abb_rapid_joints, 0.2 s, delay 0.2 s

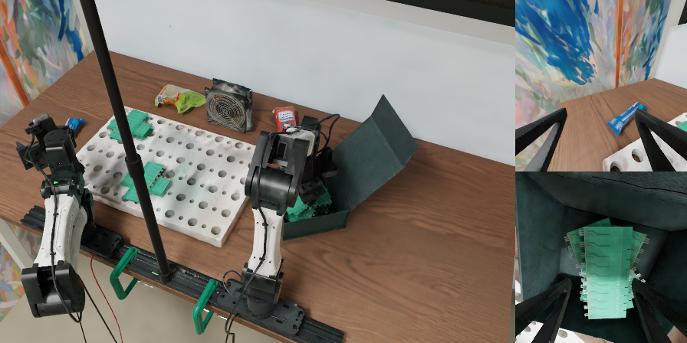R joints 6 99 62 -41 4 44, 341 -231 73, 20 -5 -98, -61 -78 -9, 82. L joints 32 1 3 -7 -37 0, 121 445 207, 36 93 -6, 93 -36 -6, 91. Camera -445 -429 1050, 61 26 -75, 40 -92 1
T_ROB_R: MoveAbsJ [5.8,99.4,62.3,-41.4,3.8,43.6], vmax, fine, tool0;
T_ROB_R: g_MoveTo 81.6;
T_ROB_L: MoveAbsJ [32.4,1.2,3.2,-7.2,-36.9,0.5], vmax, fine, tool0;
T_ROB_L: g_MoveTo 90.6;

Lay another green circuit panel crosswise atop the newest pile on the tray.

T_ROB_R: MoveAbsJ [5.0,101.0,61.6,-41.1,3.5,43.3], vmax, fine, tool0;
T_ROB_R: g_MoveTo 80.8;
T_ROB_L: g_MoveTo 90.8;
